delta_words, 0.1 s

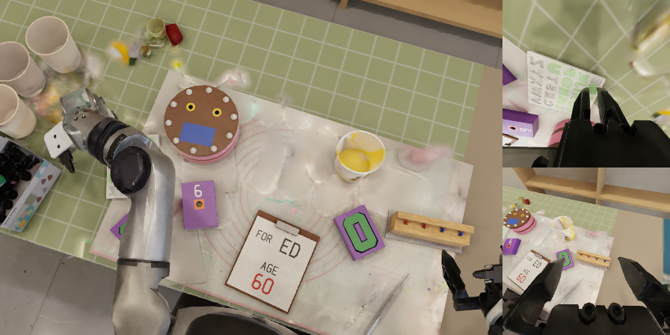R 315 711 61, -8 63 77, 100 4 7, 81. L -258 894 283, -1 100 2, -39 -2 92, 11. Camera 924, 0 97 25, 100 0 0

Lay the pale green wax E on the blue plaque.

R right 0 L right 15 up 44 away 6 tipaway 2 ccw 10 tipleft 3 close 11
